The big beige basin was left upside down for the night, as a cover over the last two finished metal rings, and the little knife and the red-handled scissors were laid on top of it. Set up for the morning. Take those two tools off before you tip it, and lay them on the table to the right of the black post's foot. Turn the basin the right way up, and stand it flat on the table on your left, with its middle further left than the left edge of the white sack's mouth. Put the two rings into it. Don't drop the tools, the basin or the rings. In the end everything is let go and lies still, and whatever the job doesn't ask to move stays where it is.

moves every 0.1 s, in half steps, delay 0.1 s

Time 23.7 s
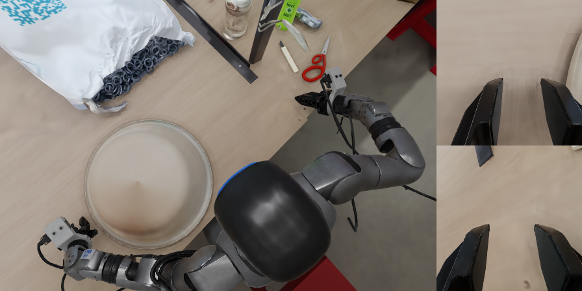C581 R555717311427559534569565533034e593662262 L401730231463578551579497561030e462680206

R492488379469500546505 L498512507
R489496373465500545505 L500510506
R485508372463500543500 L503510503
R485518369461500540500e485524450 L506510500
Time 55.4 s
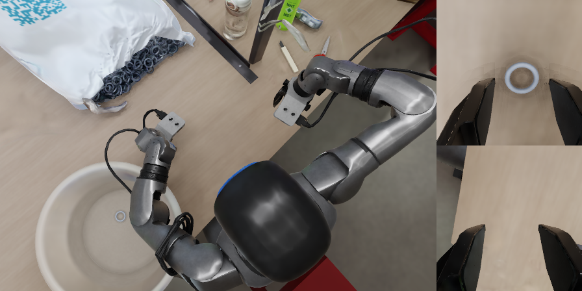C581 R540700301474594479416489553041e584635287 L462729284510599509578498437043e462671239

L500518497
L500514497
L500510497
L502508496
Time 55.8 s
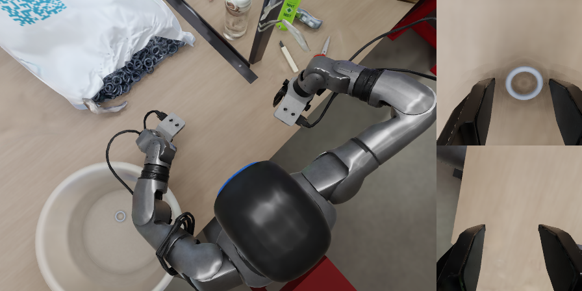C581 R540700301474594479416489553041e584635287 L462730284510599510578499437043e463672239

L503508495499500499460
L503508495499500499460
L505508493499500499471
L505508493499500499473
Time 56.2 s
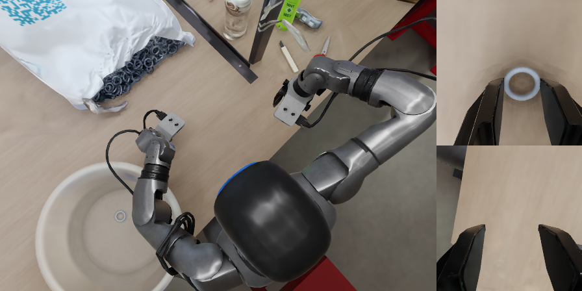C581 R540700301474594479416489553041e584635287 L462730285509599511578500437028e463672239

L505508493499500499473
L505508493499500499473
L505508493
L505508493
L505508493
L505508493
L505508493
L505508493
L505508493
L505508493
L505492493
L506476495
L509430495504498496490
L508392501513496494490
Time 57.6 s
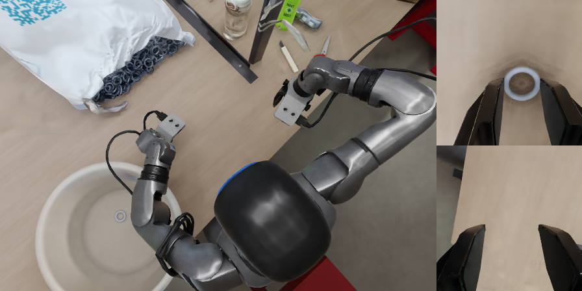C581 R540700301474594479416489553041e584635287 L462728284510599510578499437028e461671238

L507364493522494489490
L508358485526494485490
L499356469529492485490
L494358460532492482490
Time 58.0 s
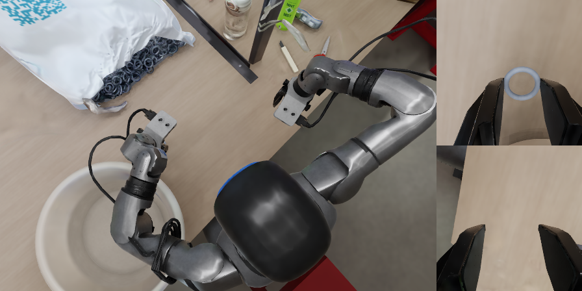C581 R540700301474594479416489553041e584635287 L460703280514596524581503442028e453662229

L484368442534492484490
L477378432534492484490
L463422413526494485490
L449458403523496487490
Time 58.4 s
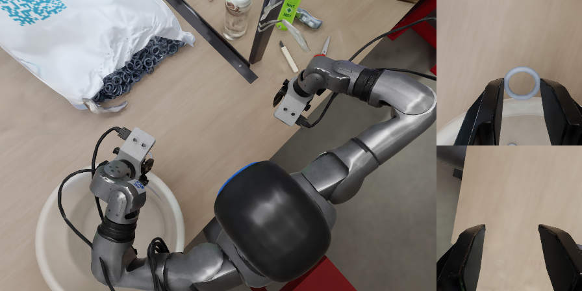C581 R540700301474594479416489553041e584635287 L455685267521589540586502449028e451657211

L446508406513498494490
L447532419508500501490
L451556423502500506490e539500423
L454570421499500508490e539502436
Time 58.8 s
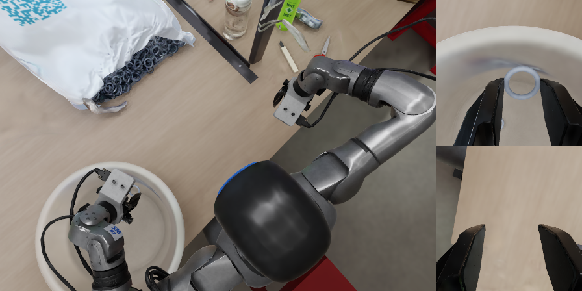C581 R540700301474594479416489553041e584635287 L448693249526588540587496451028e455659193

L465576421498502510490
L469582423497502511490
L472594423494502514490
L477604426491502514490
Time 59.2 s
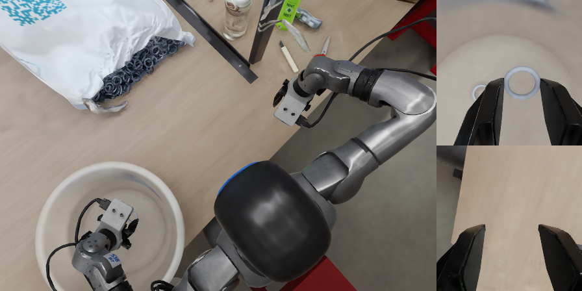C581 R540700301474594479416489553041e584635287 L443710234524590536588496452028e463661184

L485594450492502509490
L489582470494502505490
L494552484
L499532487
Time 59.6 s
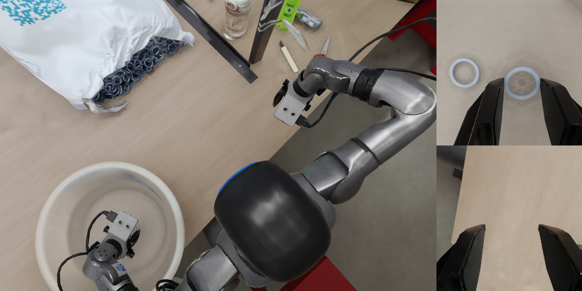C581 R540700301474594479416489553041e584635287 L441726227520592534587499452028e466668183

L499512490
L498504494
L499500496499498501517
L497500497499498501517
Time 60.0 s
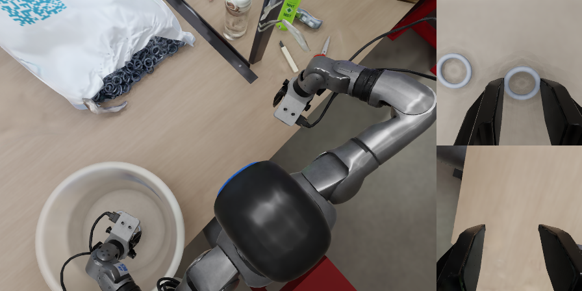C581 R540700301474594479416489553041e584635287 L441728226520592533587498451030e466669183

L497500497499498501513
L499500496
L499498496
hold
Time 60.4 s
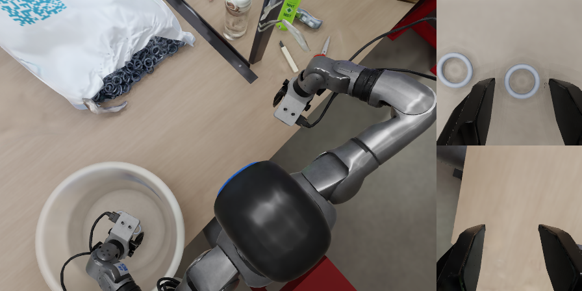C581 R540700301474594479416489553041e584635287 L441728226520593532588498452043e466669183

hold
hold
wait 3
L499474501
L497448500501500499500
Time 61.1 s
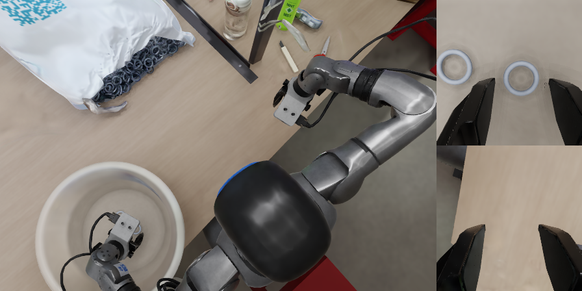C581 R540700301474594479416489553041e584635287 L440727225518593532588499452043e466667182

L489414499512494495500
L480394499519490491500
L467380499526484490500
L460376500532482491500
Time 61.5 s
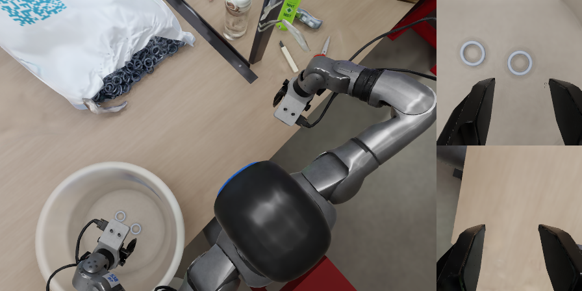C581 R540700301474594479416489553041e584635287 L438711223521590538590498456043e466661180

L456380496532482491500
L459384493532482491500
L469414493523486493500
L479440495516490494500e494466500
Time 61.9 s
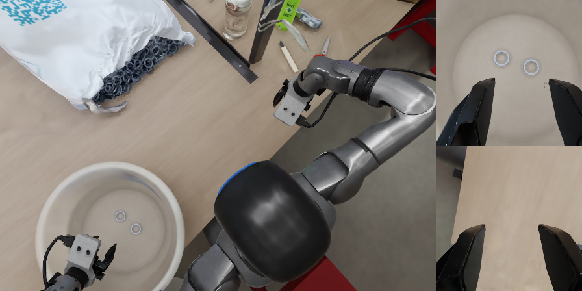C581 R540700301474594479416489553041e584635287 L431692222521581554594499465043e465656179

L489470497509494495500e496470498
L494484502507496499500
L496492504508496501500
L497496500
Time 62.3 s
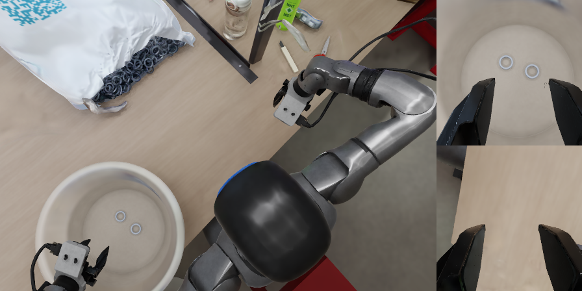C581 R540700301474594479416489553041e584635287 L430689222521580557594499467043e465653179

L499498499
hold
hold
hold
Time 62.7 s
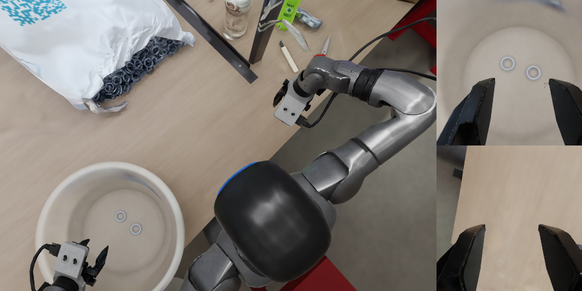C581 R540700301474594479416489553041e584635287 L430688222521579558595499467043e465653179

hold
hold
hold
hold
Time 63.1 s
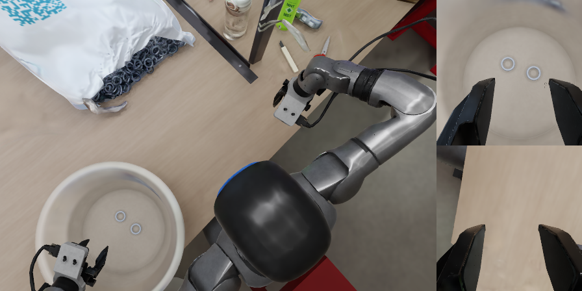C581 R540700301474594479416489553041e584635287 L430688222521579558595499468043e465653179

hold
hold
hold
hold
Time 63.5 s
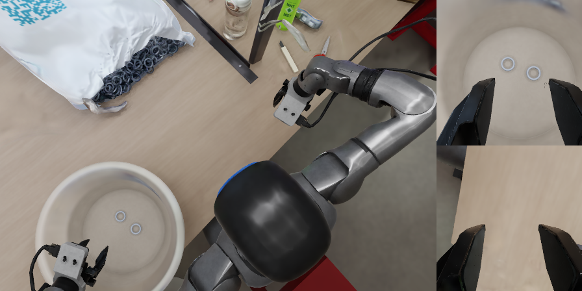C581 R540700301474594479416489553041e584635287 L430688222521579558595499468043e465653179

hold
hold
hold
hold
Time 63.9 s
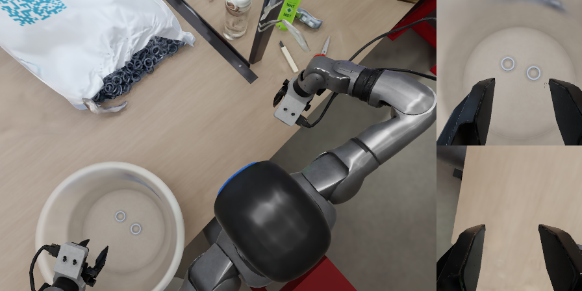C581 R540700301474594479416489553041e584635287 L430688222521579558595499468043e465653179

done
